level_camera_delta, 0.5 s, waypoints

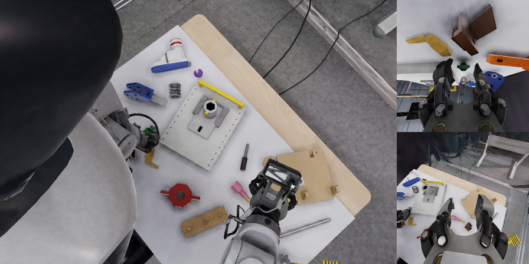R 184 867 141, 37 47 80, 90 1 -43, 54. L -155 1088 288, 19 94 28, -83 0 56, 45. Camera 1115, 0 96 26, 100 0 0

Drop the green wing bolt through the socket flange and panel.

R500500500500500500501 L502505503500500500455
